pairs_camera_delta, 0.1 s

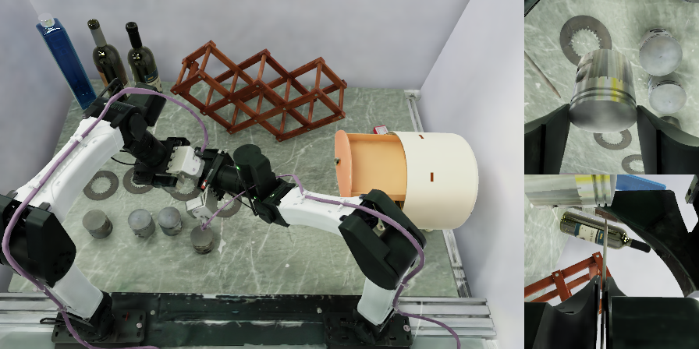R -150 -46 890, -88 -24 41, -26 -46 -85, 2. L -231 -4 888, 31 43 85, -21 90 -38, 59. Camera 944, 4 -52 -85

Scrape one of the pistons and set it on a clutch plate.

R: grip=-2 | L: position x=-1 y=+0 z=-2 rotation rx=+0.2 ry=-0.1 rz=-0.2 grip=-41
